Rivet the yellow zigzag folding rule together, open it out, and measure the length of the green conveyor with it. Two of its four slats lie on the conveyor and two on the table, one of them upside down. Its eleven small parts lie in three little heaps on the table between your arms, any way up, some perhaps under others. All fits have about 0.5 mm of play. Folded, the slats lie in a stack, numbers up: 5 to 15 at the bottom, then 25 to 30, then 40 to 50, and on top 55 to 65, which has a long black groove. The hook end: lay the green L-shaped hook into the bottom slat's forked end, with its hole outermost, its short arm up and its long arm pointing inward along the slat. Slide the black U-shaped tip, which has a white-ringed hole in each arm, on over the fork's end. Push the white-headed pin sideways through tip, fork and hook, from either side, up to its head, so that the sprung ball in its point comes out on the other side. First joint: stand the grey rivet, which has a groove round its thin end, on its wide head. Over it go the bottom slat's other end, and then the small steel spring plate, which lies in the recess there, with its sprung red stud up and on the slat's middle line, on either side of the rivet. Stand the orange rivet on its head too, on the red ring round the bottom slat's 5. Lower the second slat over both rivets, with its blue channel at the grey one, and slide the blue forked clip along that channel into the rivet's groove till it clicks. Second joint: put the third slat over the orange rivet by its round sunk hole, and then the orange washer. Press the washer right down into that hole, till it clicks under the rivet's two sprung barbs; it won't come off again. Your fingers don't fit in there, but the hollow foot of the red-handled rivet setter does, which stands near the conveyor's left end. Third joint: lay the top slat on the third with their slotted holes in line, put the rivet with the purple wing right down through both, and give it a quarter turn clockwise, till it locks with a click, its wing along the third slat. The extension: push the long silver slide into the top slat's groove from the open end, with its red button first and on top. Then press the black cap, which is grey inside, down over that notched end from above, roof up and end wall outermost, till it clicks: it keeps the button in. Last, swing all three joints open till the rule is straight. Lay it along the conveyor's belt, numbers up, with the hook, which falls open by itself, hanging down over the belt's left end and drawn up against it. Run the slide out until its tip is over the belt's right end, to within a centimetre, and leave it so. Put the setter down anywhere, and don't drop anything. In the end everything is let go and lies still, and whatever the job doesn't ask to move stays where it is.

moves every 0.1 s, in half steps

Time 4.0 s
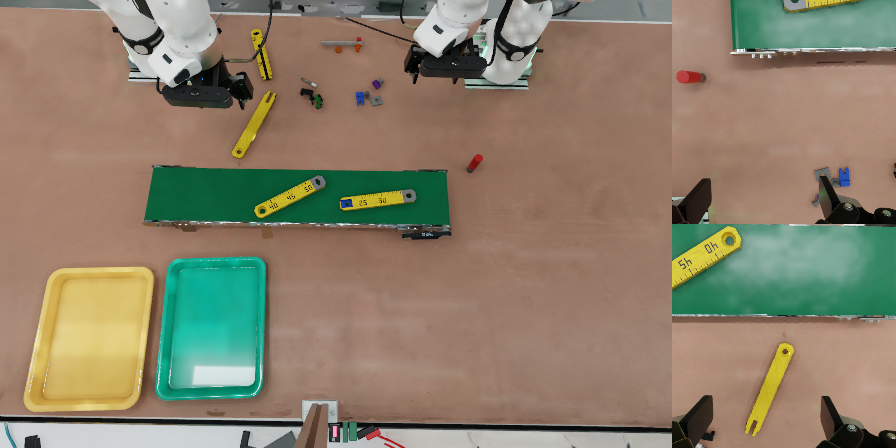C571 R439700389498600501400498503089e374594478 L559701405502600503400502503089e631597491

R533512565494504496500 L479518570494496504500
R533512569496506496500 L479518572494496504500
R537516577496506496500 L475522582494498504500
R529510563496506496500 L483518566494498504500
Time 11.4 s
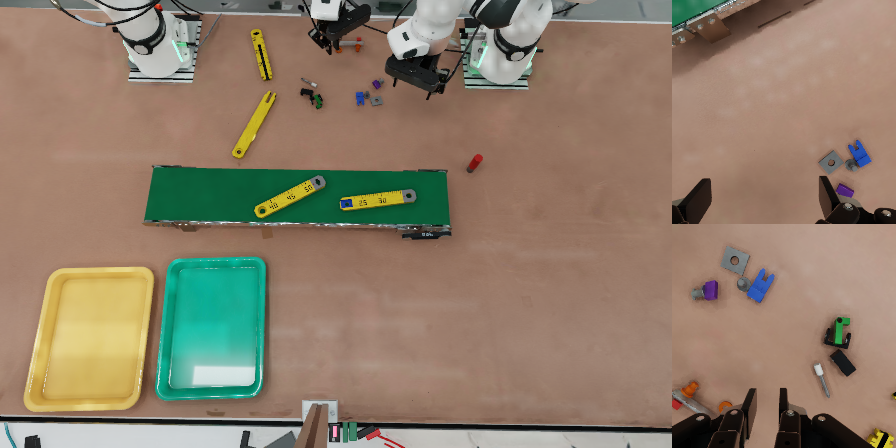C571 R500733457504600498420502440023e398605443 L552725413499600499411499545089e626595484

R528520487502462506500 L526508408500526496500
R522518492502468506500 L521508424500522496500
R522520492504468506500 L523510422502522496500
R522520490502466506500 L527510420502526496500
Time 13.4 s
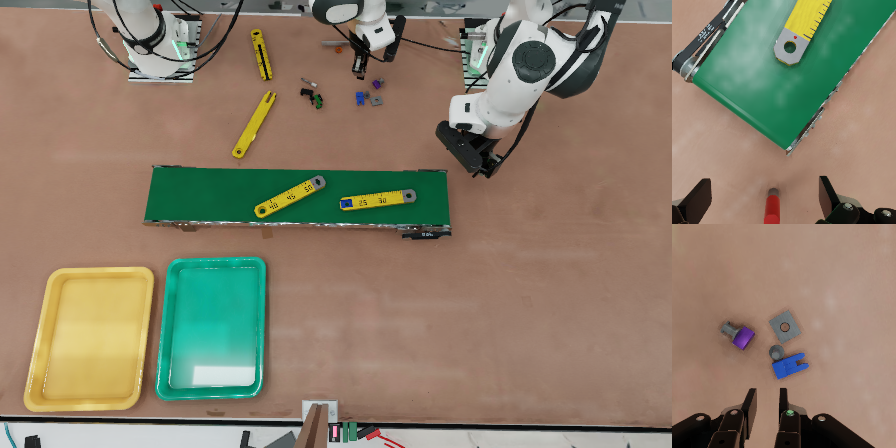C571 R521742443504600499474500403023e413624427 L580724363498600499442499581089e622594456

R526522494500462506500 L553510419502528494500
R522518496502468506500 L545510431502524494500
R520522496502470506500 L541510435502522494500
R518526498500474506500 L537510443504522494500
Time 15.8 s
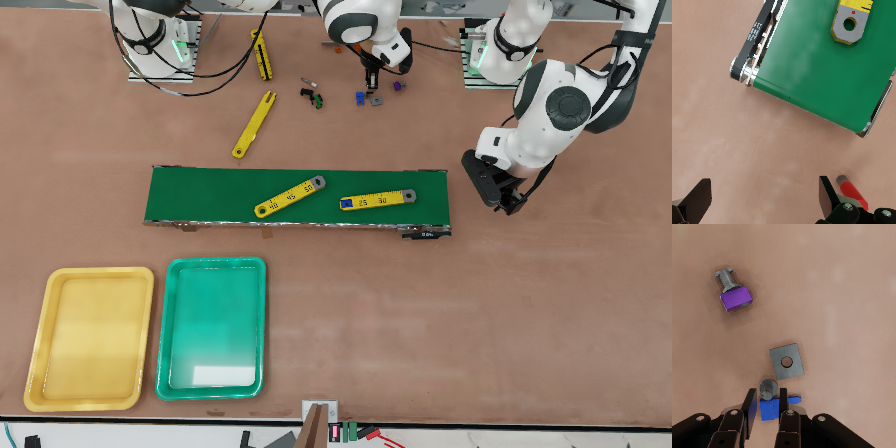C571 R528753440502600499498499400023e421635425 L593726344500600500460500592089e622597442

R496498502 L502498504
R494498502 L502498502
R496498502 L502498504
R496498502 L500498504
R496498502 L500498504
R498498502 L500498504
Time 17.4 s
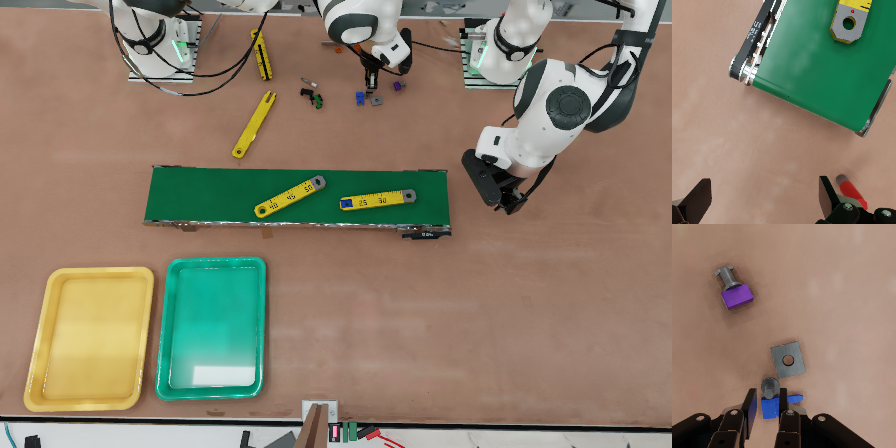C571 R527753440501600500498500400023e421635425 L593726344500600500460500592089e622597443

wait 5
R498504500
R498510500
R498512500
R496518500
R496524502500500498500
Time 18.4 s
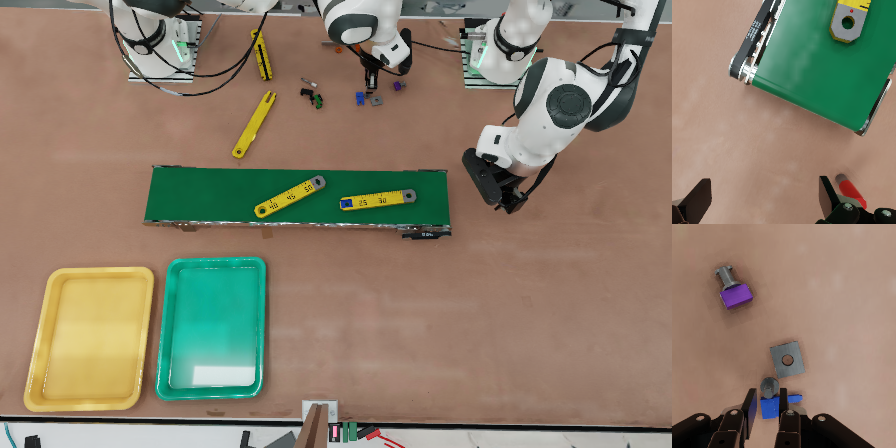C571 R527754440501600500498500400023e421635425 L593726345501600500460500592089e622597443

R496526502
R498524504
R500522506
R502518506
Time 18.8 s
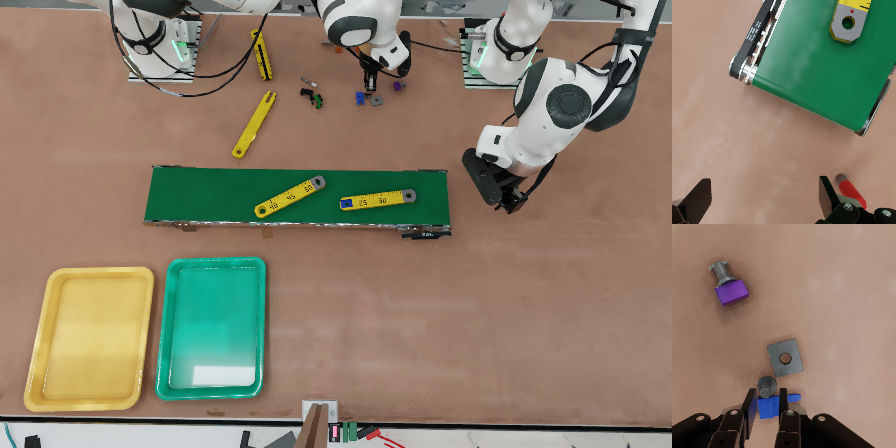C571 R526755439500600500497500400023e422636424 L593726345501600500460500592089e622597443

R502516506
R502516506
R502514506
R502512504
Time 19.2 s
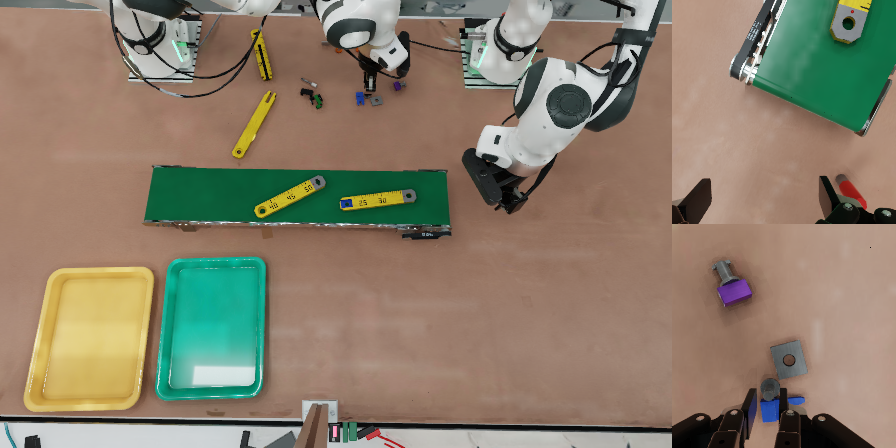C571 R526756440501600501498501400023e422636424 L593726344500600500460500592089e622597443

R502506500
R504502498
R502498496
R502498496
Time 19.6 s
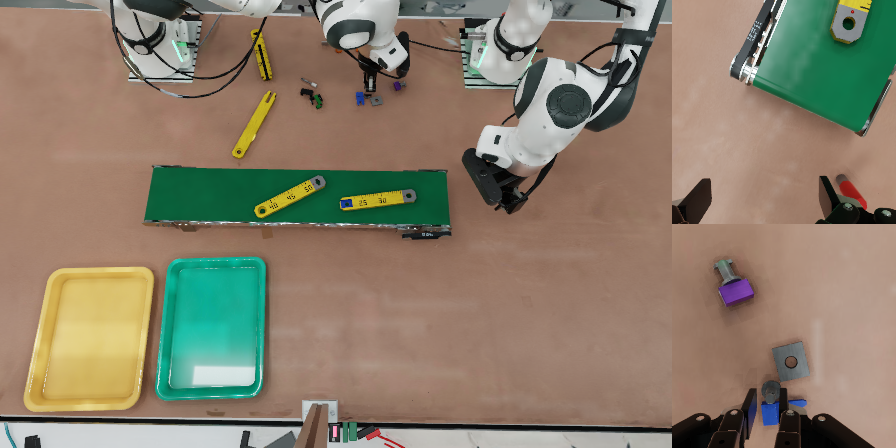C571 R527757440502600501499501400023e422636424 L593726344500600500460500592089e622597443

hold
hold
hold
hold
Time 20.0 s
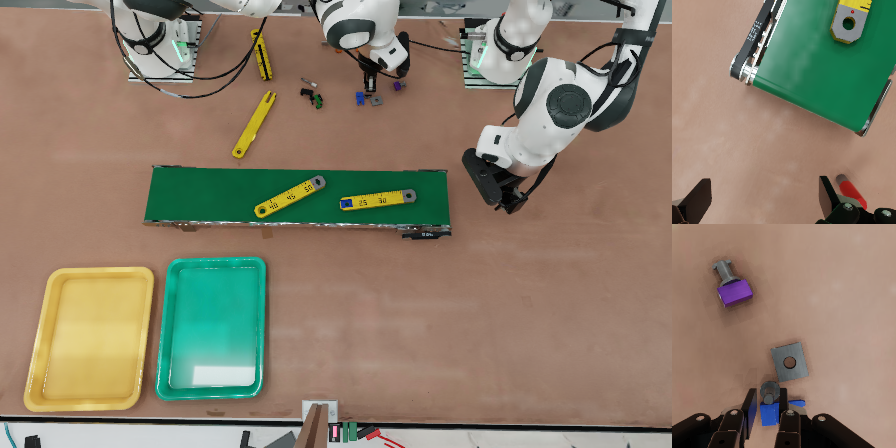C571 R527757440502600501498501400023e422636424 L593726344500600500460500592089e622597443

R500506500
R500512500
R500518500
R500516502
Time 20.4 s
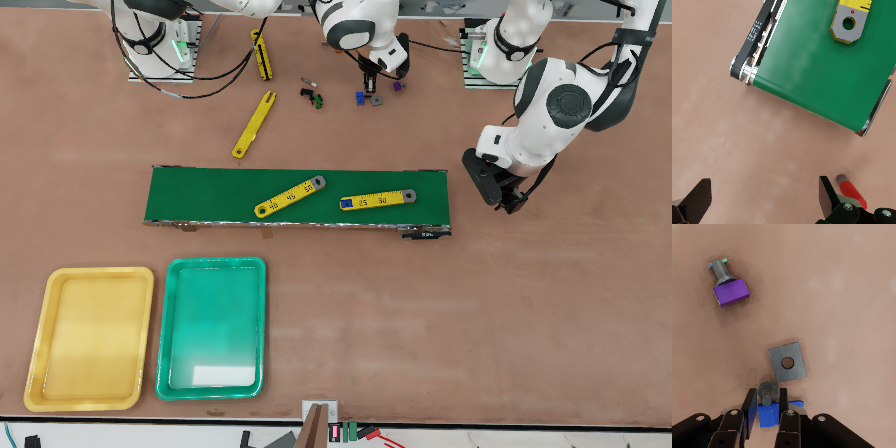C571 R527758440502600500498500400023e422636424 L593726344500600500460500592089e622597443

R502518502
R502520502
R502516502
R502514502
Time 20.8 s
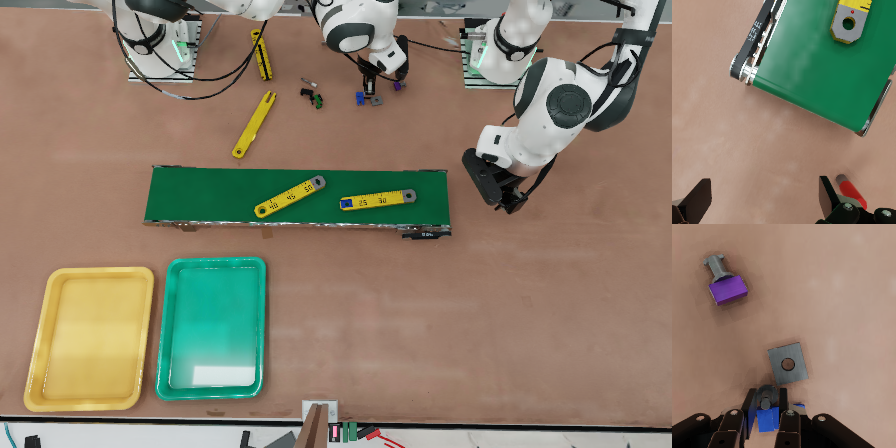C571 R526760440502600500498500400023e423637424 L593726344500600500460500592089e622597443

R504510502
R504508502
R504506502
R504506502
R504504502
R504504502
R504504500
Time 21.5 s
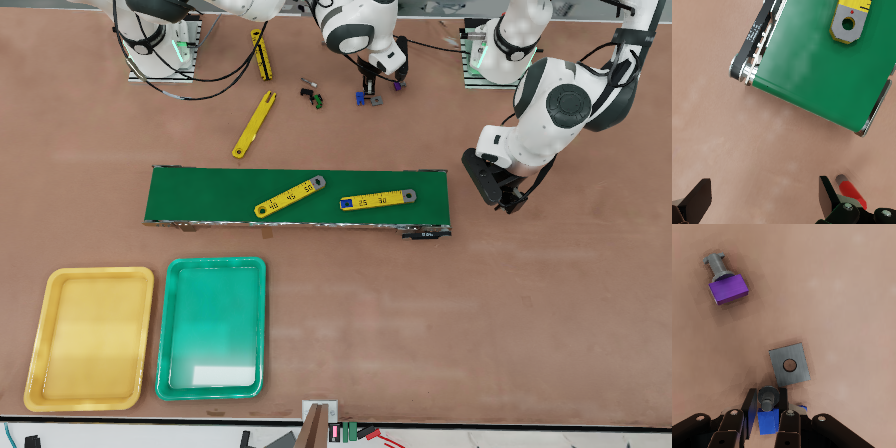C571 R526761440502600500498500400023e423638424 L593726344500600500460500592089e622597443

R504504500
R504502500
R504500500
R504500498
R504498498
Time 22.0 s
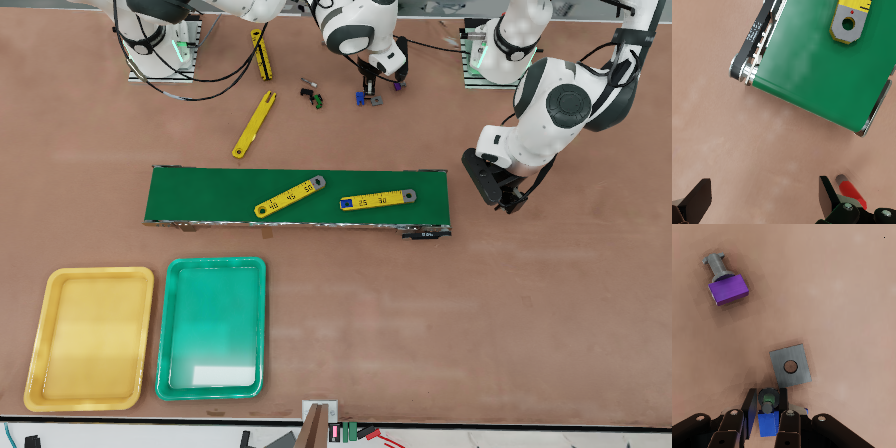C571 R526761440502600500498500400023e423638424 L593726344500600500460500592089e622597443

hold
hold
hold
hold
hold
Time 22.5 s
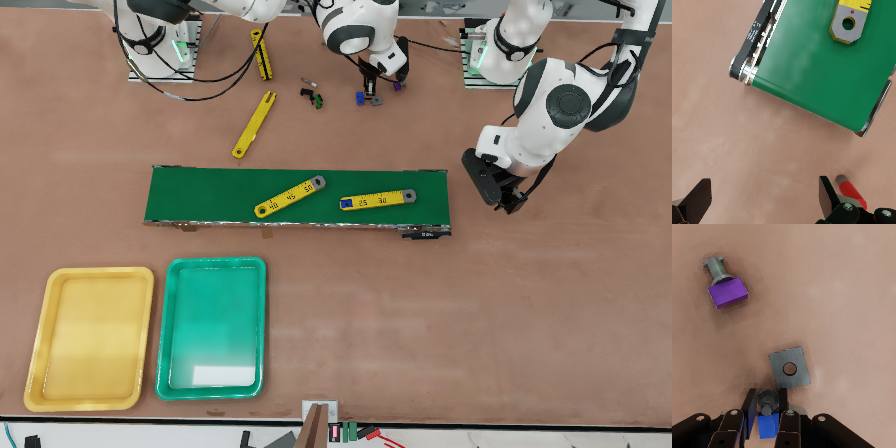C571 R527761440502600500498500400023e423638424 L593726344500600500460500592089e622597443

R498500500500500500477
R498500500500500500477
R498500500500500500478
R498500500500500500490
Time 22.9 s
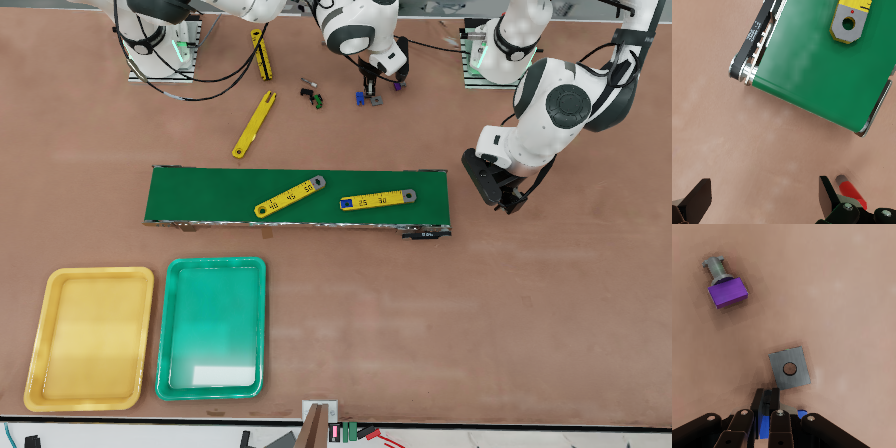C571 R527761440502600500498500400010e423638424 L593726344500600500460500592089e622597443

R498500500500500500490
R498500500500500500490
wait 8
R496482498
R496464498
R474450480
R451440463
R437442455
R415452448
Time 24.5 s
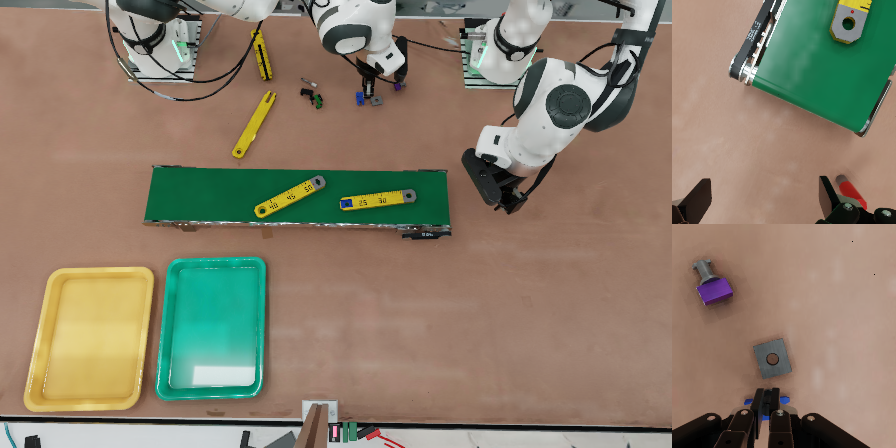C571 R525756435504600500496500400010e419635422 L593726344500600500460500592089e622597443

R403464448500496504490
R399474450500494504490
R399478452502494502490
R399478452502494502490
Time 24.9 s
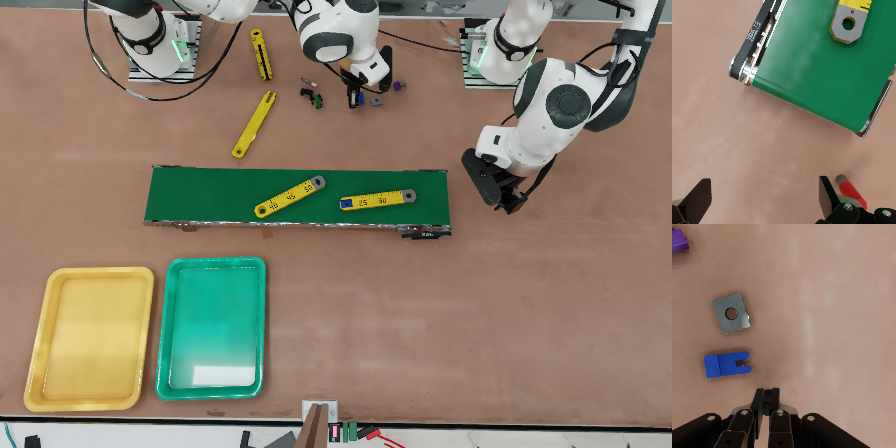C571 R513755426502600499496499400010e410629419 L593726344500600500460500592089e622597443

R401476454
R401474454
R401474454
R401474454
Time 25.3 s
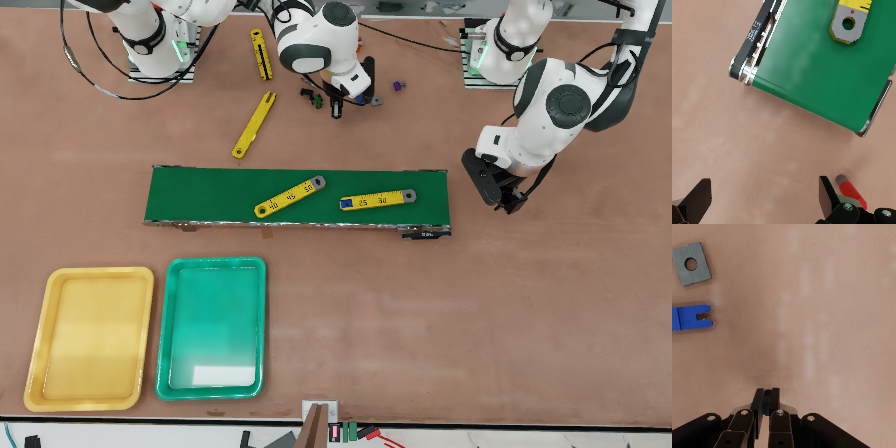C571 R502754417502600499497499400010e401624417 L593726344500600500460500592089e622597443

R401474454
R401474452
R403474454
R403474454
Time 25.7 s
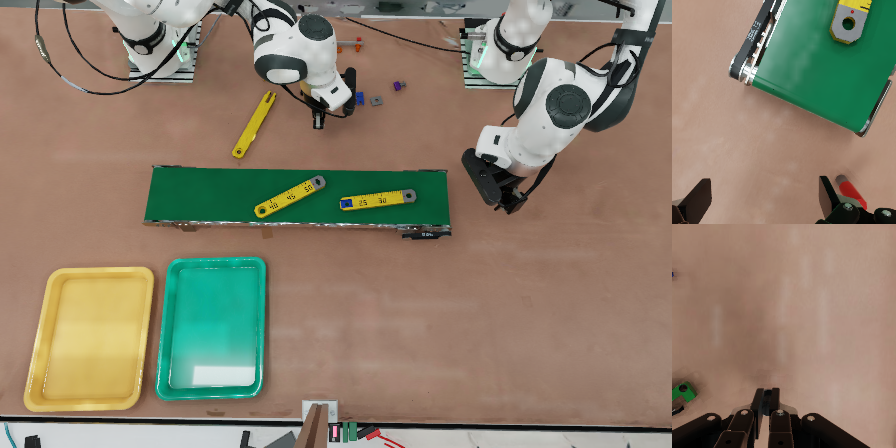C571 R490753407502600499497500400010e393620417 L593726344500600500460500592089e622597443

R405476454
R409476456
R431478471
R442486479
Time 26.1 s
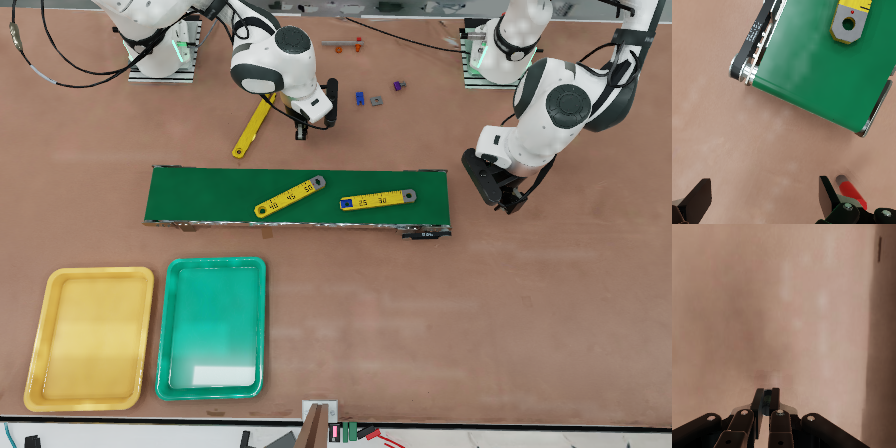C571 R479752399502600500497500400010e386616417 L593726344500600500460500592089e622597443

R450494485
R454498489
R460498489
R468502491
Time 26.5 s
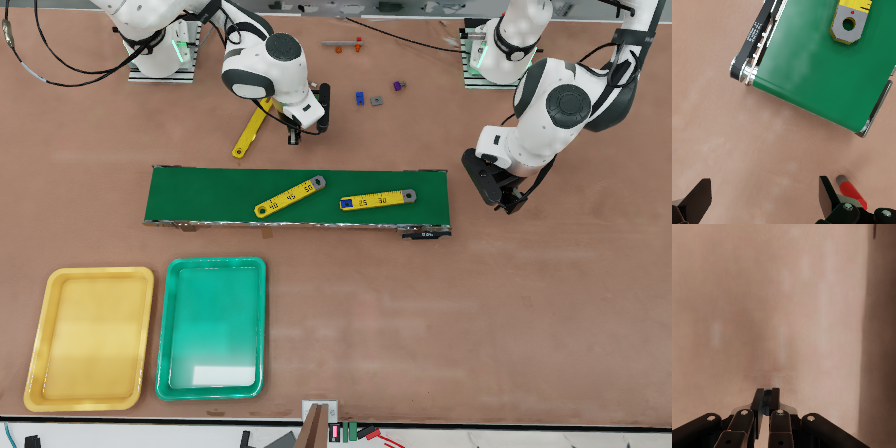C571 R475754397502600501497501400010e384616417 L593726344500600500460501592089e622597443

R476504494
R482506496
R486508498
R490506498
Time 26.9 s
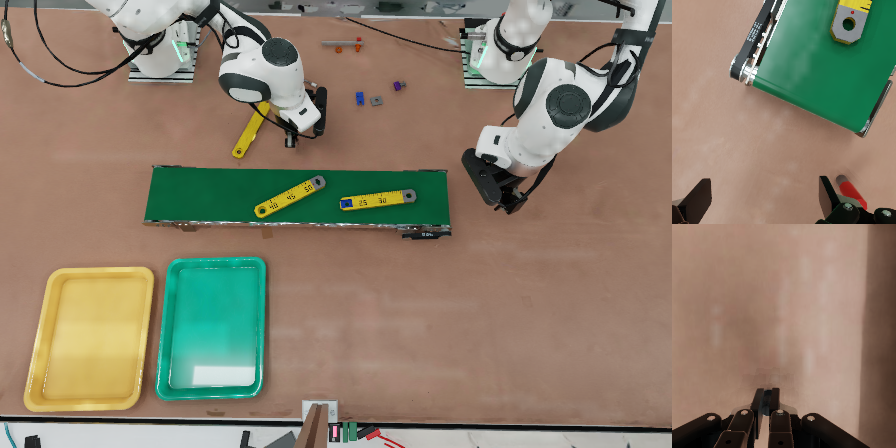C571 R473756397502600501496501400010e383616417 L593726344500600500460501592089e622597443

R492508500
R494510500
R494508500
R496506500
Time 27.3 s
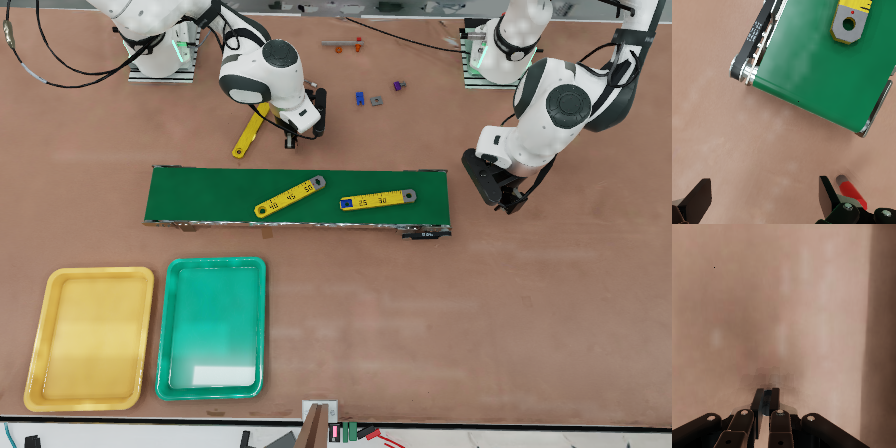C571 R473758397501600500497500400010e384616417 L593726344500600500460501592089e622597443

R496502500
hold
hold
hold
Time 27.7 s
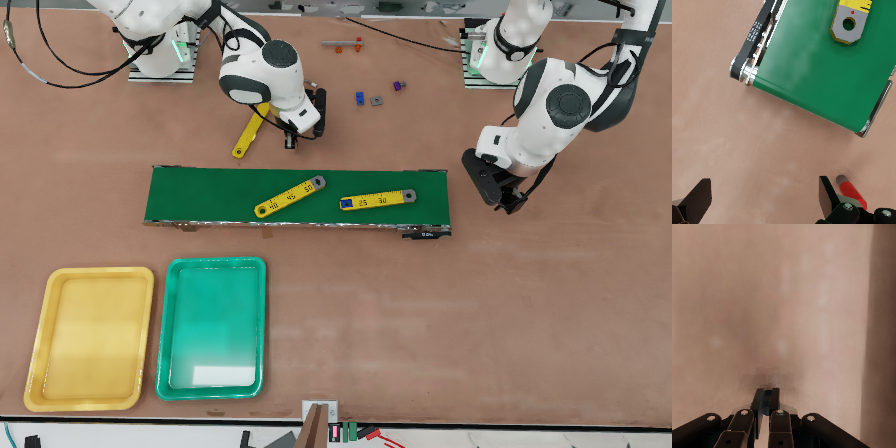C571 R473758397502600500497500400010e384617417 L593726344500600500460501592089e622597443

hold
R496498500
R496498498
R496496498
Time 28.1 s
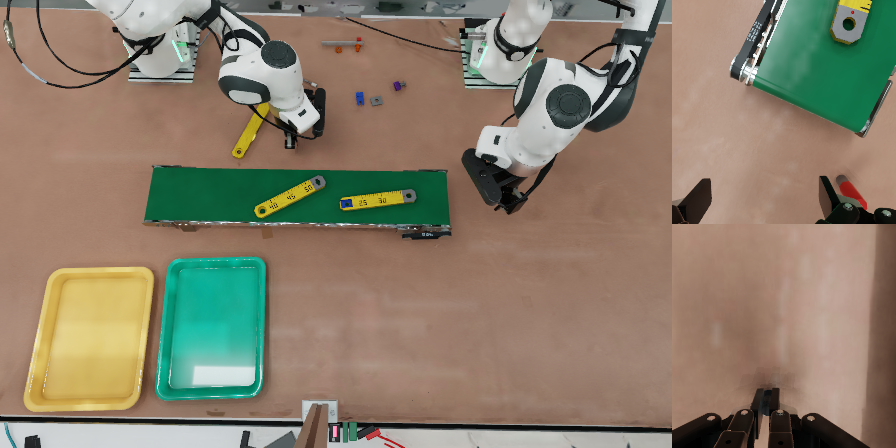C571 R473758397502600501498501400010e384617417 L593726344500600500460501592089e622597443

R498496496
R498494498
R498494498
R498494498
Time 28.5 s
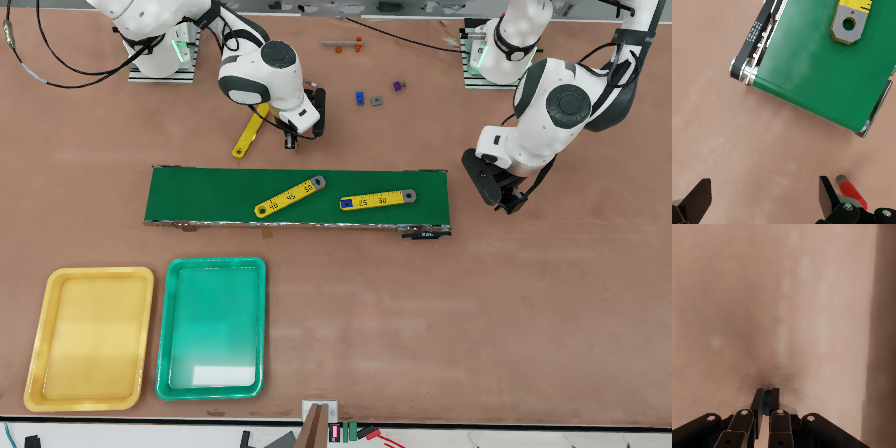C571 R473758397502600500498501400010e385616417 L593726344500600500460501592089e622597443

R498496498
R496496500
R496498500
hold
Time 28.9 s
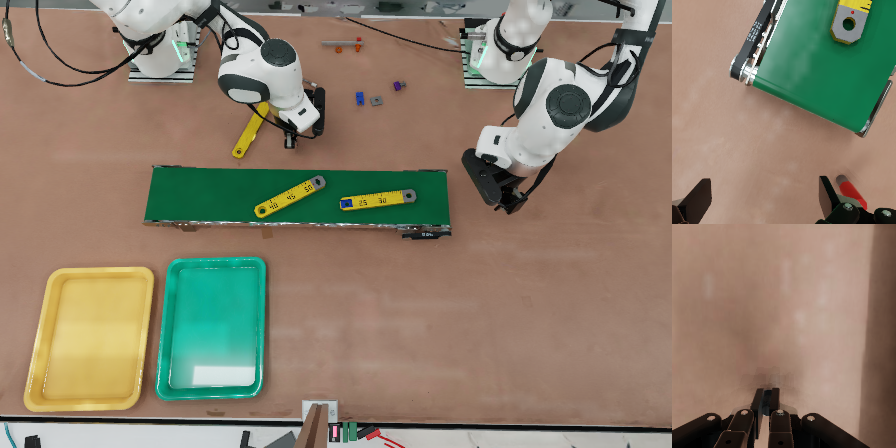C571 R472758397502600500499500400010e385616417 L593726344500600500460501592089e622597443

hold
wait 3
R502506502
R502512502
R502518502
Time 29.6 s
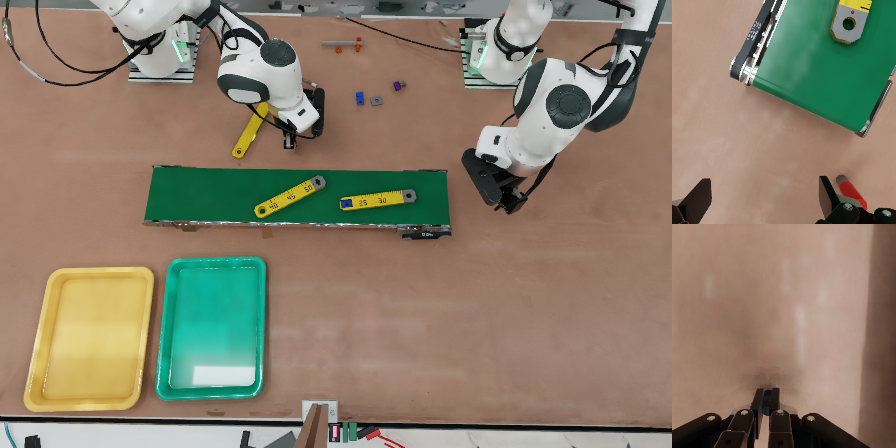C571 R472758396502600499499499400010e385616418 L593726344500600500460500592089e622597443

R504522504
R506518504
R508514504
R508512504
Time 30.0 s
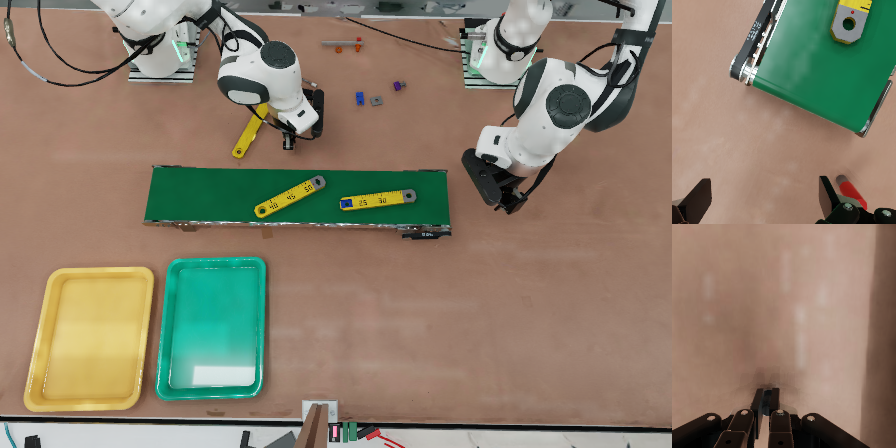C571 R471759397501600499499499400010e385616418 L593726344500600500460500592089e622597443

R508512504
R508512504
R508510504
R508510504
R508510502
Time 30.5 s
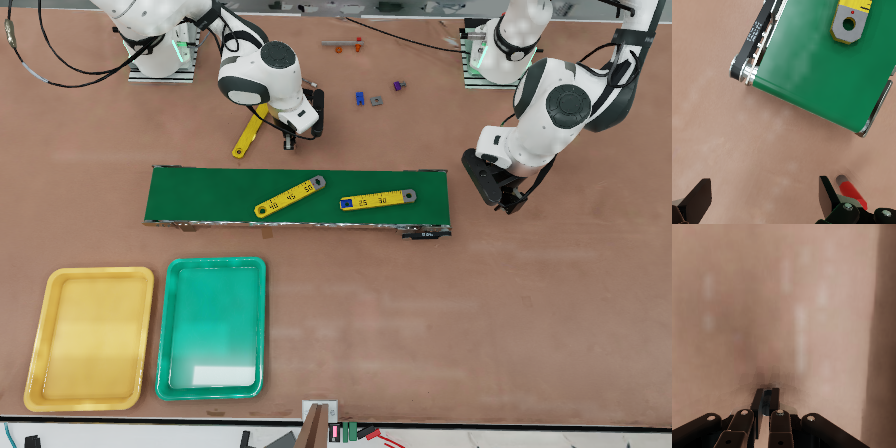C571 R471760397501600499499499400010e386616417 L593726344500600500460500592089e622597443

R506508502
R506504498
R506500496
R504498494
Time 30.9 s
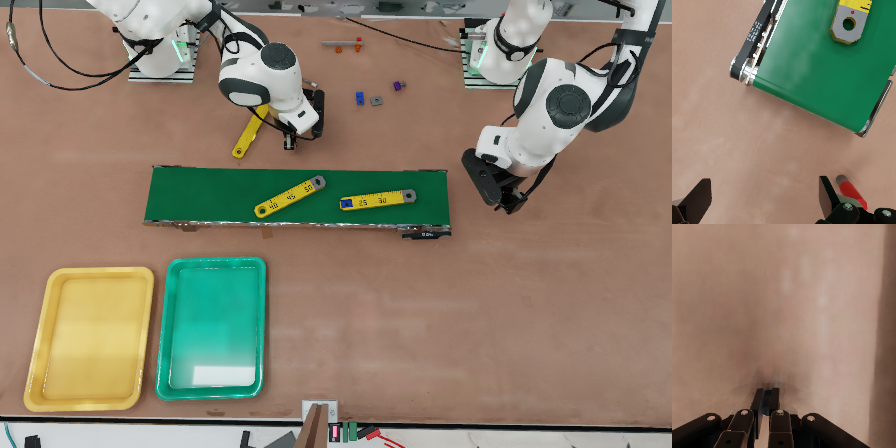C571 R472761398502600500498500400010e386617416 L593726344500600500460500592089e622597443

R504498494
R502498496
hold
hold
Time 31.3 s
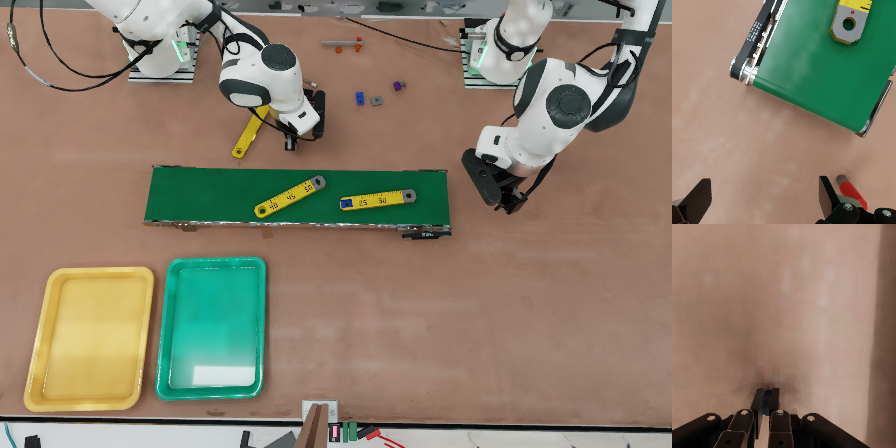C571 R473761397502600500498500400010e386617416 L593726344500600500460500592089e622597443

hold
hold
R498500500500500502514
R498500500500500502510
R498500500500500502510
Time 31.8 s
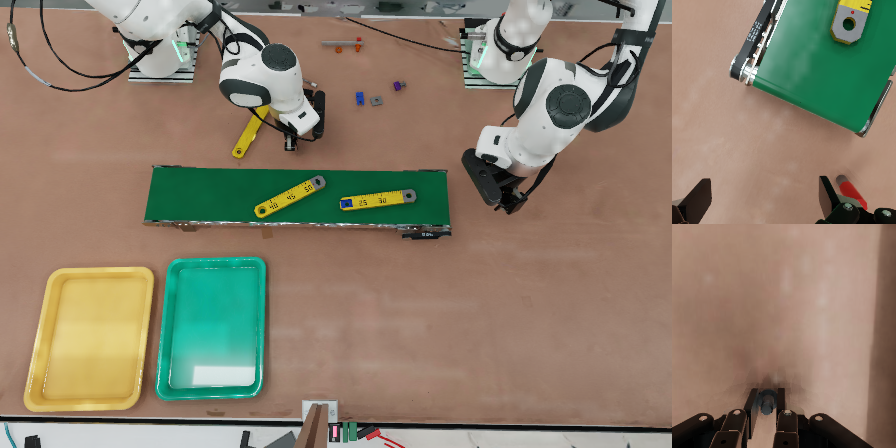C571 R472761397502600500498500400020e386618416 L593726344500600500460500592089e622597443

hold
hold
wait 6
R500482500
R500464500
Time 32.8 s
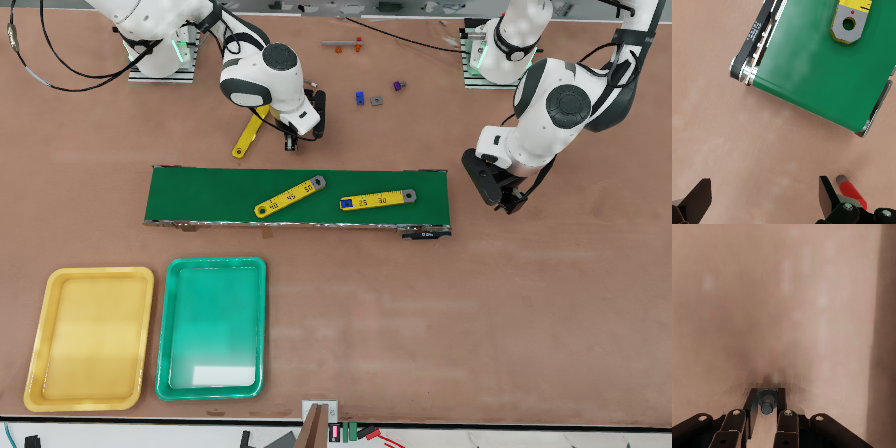C571 R473760397502600500498500400020e385617416 L593726344500600500460500592089e622597443

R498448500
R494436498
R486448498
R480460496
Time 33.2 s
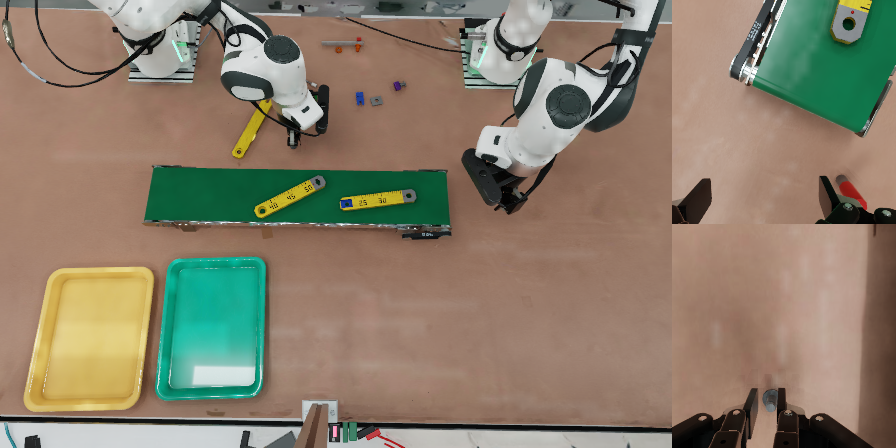C571 R475754397503600500497500400020e384616417 L593726344500600500460500592089e622597443

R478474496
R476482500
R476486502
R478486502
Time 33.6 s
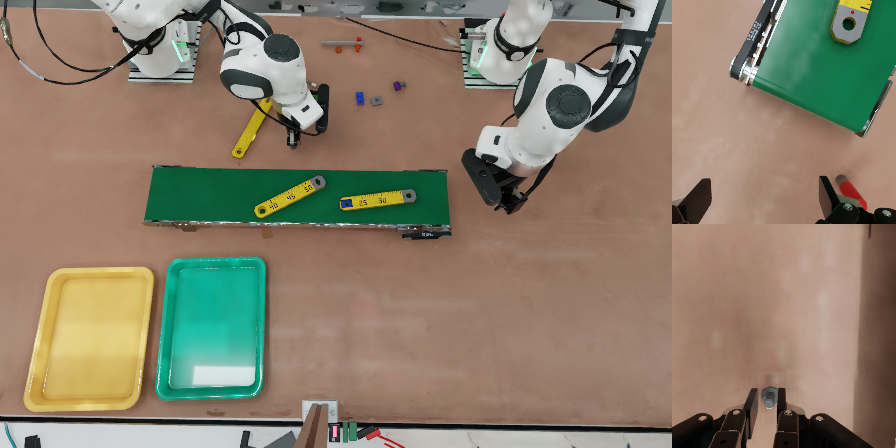C571 R475754397503600500497500400020e383615418 L593726344500600500460500592089e622597443

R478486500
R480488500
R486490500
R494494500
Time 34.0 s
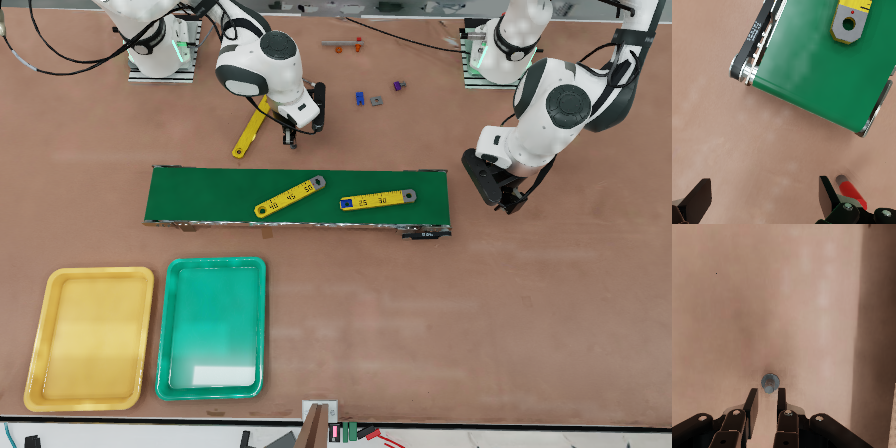C571 R472752397501600500498500400020e383613421 L593726344500600500460500592089e622597443

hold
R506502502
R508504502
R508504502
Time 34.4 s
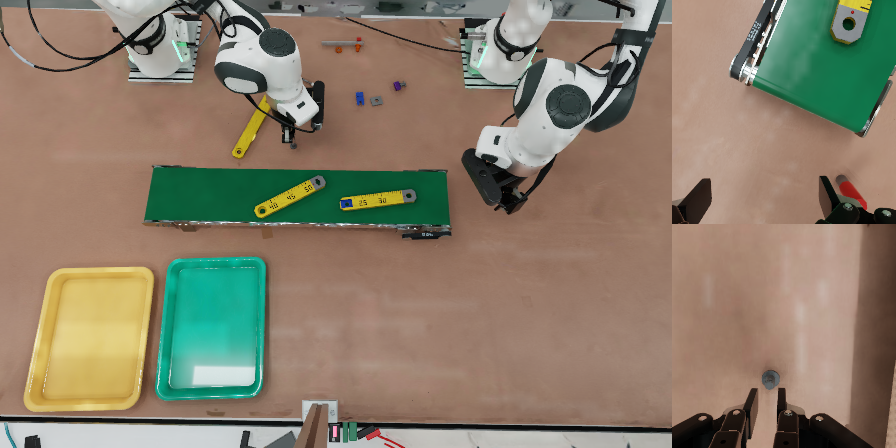C571 R471751397501600499498499400020e383612422 L593726344500600500460500592089e622597443

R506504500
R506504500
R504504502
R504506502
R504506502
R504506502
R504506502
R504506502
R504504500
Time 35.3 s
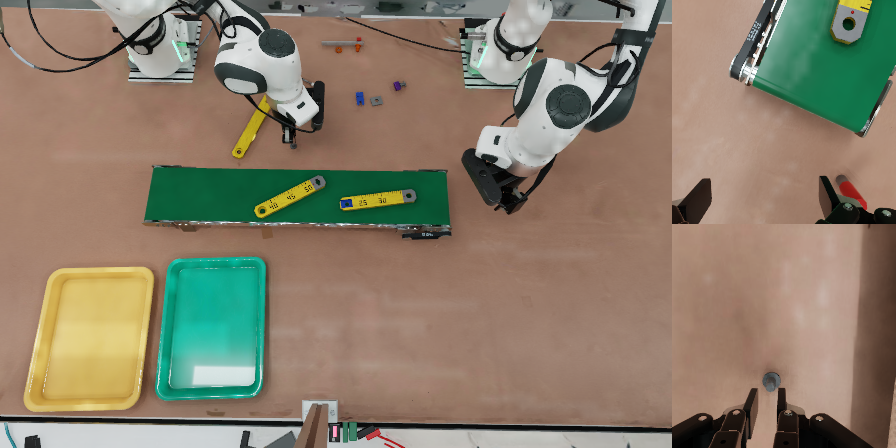C571 R472752397501600500498500400020e383612421 L593726344500600500460500592089e622597443

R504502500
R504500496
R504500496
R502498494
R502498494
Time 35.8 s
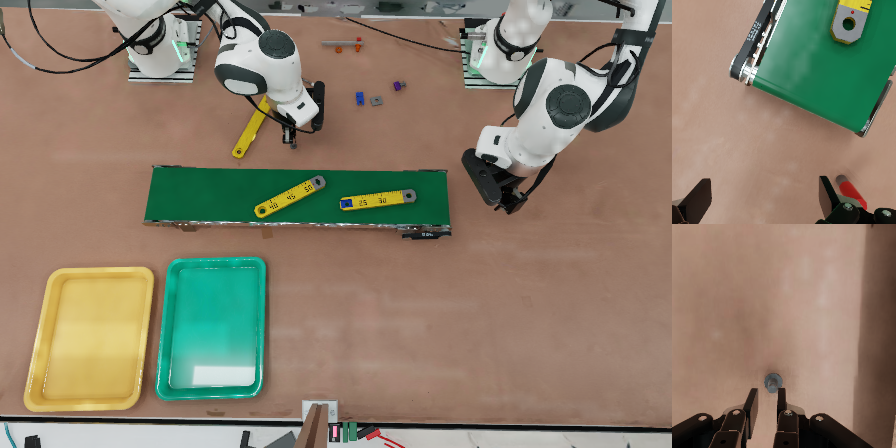C571 R472752397502600500498500400020e383612421 L593726344500600500460500592089e622597443

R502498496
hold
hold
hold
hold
